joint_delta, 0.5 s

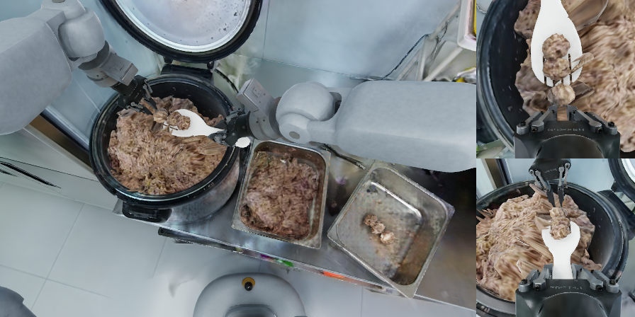R joints -118 -71 79 101 123 -20 -2, 514 105 294, 33 59 -74, 87 -49 -1, 32. L joints 119 58 -55 -67 -47 -24 63, 603 274 262, 9 -21 -97, -83 52 -19, 16. Camera 180 52 876, 40 -1 -91, -4 -100 0

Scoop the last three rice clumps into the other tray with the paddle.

R500500500500500500500468 L491502500482500513495500
